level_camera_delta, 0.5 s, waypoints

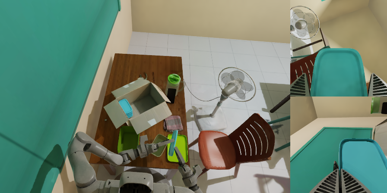R 219 1162 378, -40 -34 85, -9 94 33, 1. L 190 1192 447, 94 -3 34, 9 -94 -33, 119. Camera 1420, 1 82 57, 100 -1 0

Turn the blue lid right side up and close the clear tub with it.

R500500500500500500499 L510501499500500500501
